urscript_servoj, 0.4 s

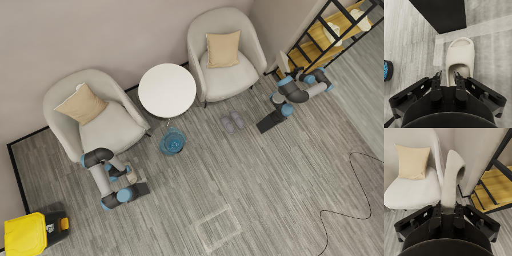R joints -268 -105 122 67 -314 106, 311 -1028 135, 69 -6 -72, -17 -98 -8, 20. L joints -181 -13 127 -185 -113 -175, 271 882 -486, -31 -39 -87, -4 92 -40, 32. Camera -149 265 1869, 22 -11 -97, -46 -89 0
servoj([-4.6830, -1.8283, 2.1218, 1.1649, -5.4809, 1.8489]) # right
rq_move(194) # right
servoj([-3.1566, -0.2184, 2.2168, -3.2281, -1.9775, -3.0562]) # left
rq_move(158) # left

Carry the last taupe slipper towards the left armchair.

servoj([-4.2425, -1.8438, 2.1158, 1.0227, -5.6593, 1.8796]) # right
rq_move(255) # right
